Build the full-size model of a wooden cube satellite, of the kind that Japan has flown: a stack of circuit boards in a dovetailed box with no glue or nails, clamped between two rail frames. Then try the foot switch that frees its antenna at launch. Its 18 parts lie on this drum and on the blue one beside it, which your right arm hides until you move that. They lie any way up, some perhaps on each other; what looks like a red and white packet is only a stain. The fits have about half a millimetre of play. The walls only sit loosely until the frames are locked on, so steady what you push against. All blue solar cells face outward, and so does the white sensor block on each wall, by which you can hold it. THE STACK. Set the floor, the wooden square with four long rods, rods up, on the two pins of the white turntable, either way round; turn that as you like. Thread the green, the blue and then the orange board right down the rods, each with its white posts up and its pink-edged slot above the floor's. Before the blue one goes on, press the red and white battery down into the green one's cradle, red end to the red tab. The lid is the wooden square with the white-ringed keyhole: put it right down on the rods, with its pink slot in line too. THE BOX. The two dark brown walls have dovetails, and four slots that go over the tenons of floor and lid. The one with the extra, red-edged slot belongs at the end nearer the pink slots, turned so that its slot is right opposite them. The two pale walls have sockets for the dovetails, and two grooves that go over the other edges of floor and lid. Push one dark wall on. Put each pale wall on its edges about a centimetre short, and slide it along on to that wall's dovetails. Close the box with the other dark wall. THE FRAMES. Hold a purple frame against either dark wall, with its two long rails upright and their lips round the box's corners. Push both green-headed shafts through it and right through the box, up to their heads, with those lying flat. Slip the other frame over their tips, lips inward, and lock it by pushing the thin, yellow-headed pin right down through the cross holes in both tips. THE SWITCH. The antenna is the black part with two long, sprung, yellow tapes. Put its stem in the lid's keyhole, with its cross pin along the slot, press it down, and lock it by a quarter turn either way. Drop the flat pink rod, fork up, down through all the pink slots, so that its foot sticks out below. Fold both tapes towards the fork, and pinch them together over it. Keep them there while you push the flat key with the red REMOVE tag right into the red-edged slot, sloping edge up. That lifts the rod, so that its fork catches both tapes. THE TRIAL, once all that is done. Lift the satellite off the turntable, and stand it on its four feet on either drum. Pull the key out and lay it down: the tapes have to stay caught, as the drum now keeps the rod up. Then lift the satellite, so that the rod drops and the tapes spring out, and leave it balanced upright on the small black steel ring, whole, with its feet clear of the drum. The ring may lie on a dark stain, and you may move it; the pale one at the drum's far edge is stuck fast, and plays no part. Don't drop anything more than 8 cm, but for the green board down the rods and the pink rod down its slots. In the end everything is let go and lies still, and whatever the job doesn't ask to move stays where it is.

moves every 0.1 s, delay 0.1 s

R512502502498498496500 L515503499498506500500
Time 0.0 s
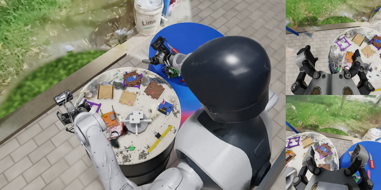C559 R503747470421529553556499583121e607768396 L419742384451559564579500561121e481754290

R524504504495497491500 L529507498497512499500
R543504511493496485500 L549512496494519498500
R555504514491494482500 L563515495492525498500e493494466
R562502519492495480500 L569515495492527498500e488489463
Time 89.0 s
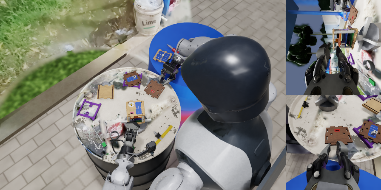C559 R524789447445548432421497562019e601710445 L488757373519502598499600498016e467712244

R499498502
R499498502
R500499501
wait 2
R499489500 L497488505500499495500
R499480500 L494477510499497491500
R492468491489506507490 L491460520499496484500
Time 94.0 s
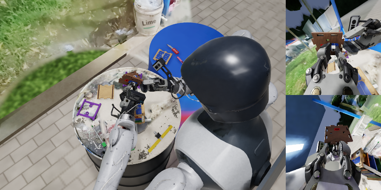C559 R495727407410461480458589518034e611705445 L488729409515488598587548492012e461729269

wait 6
R509503502 L488498492500499498490
R517507503 L477496485499498496490
R527517506505500499500 L465495470497497492490
R532524507510500499500e538511493 L459492459497496489490
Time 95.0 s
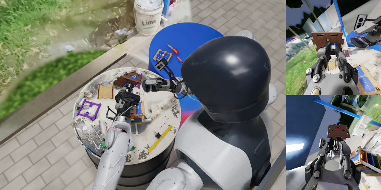C559 R500729408410461479457588520034e614705445 L481728405512488599590543494012e462725264

R520528507520500498500e530511493 L472495447496494486490
R505530506529501497500 L490499439494494482490
R499527503532500498500 L514518445494495483490
R498526501532499499500 L527534454495494485490
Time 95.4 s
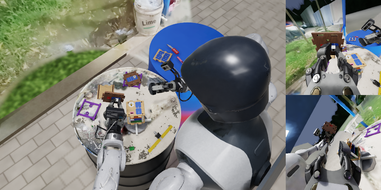C559 R506742408410475465459575552034e623708443 L472727381500492600598520502012e466710245

R497525502532499499500 L537551469495497487490
R497525501531499499500 L537558482496499491490
R498525500531499499500e505501499 L536560490497499492490
R498525500532499498500e505501499 L534562492498499493490
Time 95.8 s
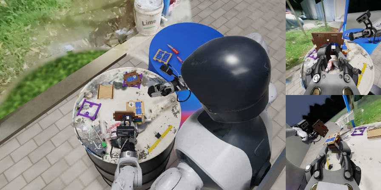C559 R505752407410493456459548577034e623707443 L484745372495497600600508505012e469711241

R498525501531500498500 L531555499498499494490
R498524499531499499500 L527550505498499494490e516545509
R499519499525498499500 L516527511499500496490e513533508
R499514498517498499500 L504510513
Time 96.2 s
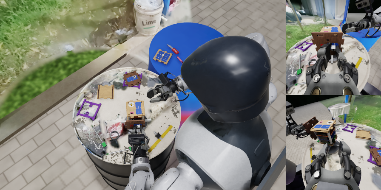C559 R504764407411518458458506591034e624707443 L495767374493501600600500507012e473727245

R499506499509500500500 L500499509
R500501498 L501499503
hold
L502499500
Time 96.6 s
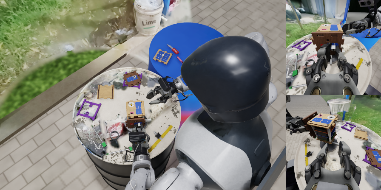C559 R504766406411520459458499591034e623706443 L494767376493500600600499507012e474730247

L502499500
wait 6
L501502503
L501503506
L500503505500499500490
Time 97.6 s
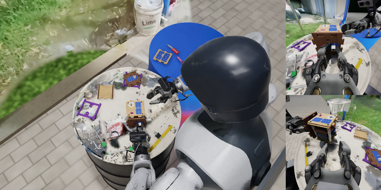C559 R504766407411521459458499591034e623706443 L496767377494500600600499506012e474731247

L499502505
L498502505
L497501506
L500500500
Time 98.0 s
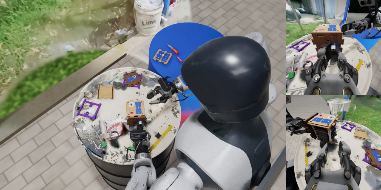C559 R504766407411521459458499591034e623706443 L496767379493500600600499507012e474733248

L500500500
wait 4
L497501500
L495502499
L496501500
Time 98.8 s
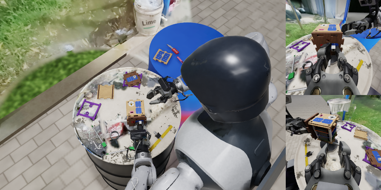C559 R504766407411521459458499591034e623706443 L496768379493500600600499507012e474734249

L497500502
L498500503
L499500503
L499500504
